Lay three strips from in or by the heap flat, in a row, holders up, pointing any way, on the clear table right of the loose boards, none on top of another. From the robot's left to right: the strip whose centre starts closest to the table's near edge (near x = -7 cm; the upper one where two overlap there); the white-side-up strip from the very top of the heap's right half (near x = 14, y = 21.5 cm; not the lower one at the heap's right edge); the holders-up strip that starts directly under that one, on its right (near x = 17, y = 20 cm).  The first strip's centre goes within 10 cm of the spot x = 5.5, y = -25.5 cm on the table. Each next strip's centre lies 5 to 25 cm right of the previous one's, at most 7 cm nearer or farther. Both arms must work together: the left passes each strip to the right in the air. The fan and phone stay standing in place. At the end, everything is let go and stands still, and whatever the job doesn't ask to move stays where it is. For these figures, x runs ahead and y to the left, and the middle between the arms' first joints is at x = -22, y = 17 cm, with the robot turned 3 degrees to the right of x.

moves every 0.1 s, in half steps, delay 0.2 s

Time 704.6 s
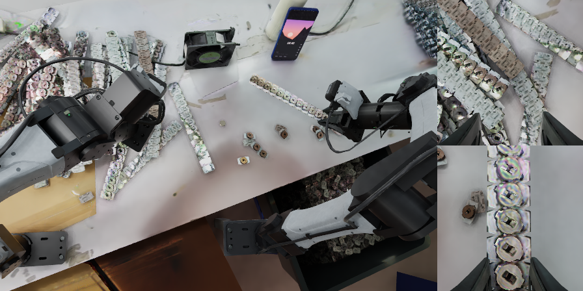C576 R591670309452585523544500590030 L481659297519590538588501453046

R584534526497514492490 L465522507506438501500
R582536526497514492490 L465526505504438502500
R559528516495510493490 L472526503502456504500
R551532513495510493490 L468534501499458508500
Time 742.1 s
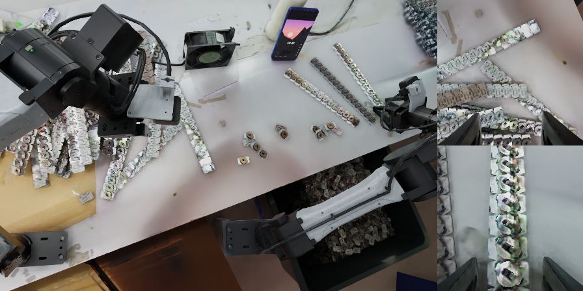C576 R646689327464575556584499555048 L488642291544590499499499400047

R501476494
R501452492
R501428490
R503412490
R499416490
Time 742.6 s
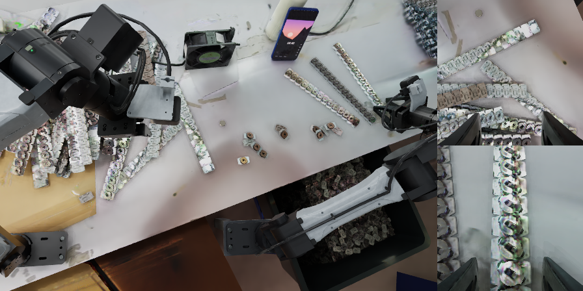C576 R646687327464575555584500555048 L488642291544590499499499400047

R497424490
R495442487
R497454490
R499464490
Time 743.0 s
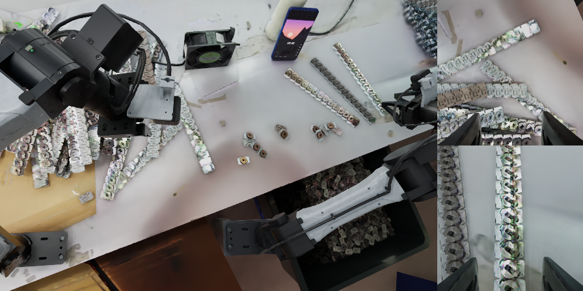C576 R646680327463575555584501555048 L488642291544590499499499400047

R503464492
R505464494503500494500
R507464495503500492500
R506466497503500492500
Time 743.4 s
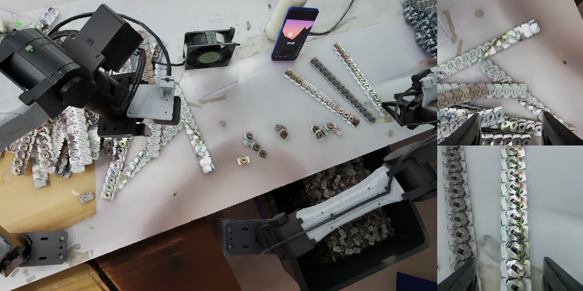C576 R645679327461575554584504555048 L488642291544590499499499400047

R506470497503500492500
R506482497
hold
R500510498
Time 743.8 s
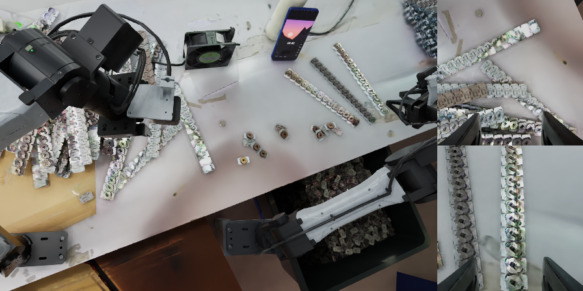C576 R646674326464575556584500555048 L488642291544590499499499400047

R500512498
R500512500
R500512500
R500512500
R500512500
R498512500
R498510500
